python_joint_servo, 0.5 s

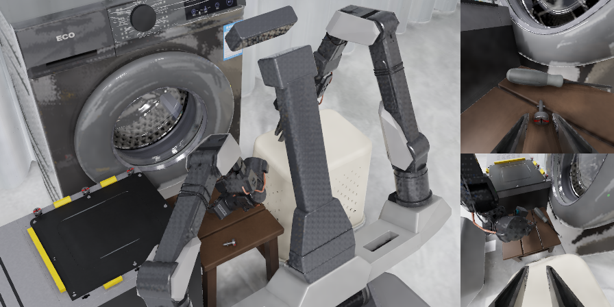R joints 14 97 -48 3 20 -58, 313 -200 466, 14 44 -88, 95 -31 0, 19. L joints -54 159 -96 -12 60 -57, 343 4 272, 66 28 -70, 40 -92 0, 27. Camera -581 575 1467, 61 -42 -67, -56 -83 0
right.servo_j([0.240, 1.699, -0.831, 0.052, 0.346, -1.012])
right.gripper.move(0.019)
left.servo_j([-0.935, 2.776, -1.668, -0.208, 1.051, -1.000])
left.gripper.move(0.027)

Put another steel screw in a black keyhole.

left.servo_j([-0.935, 2.777, -1.671, -0.211, 1.051, -0.997])
left.gripper.move(0.000)
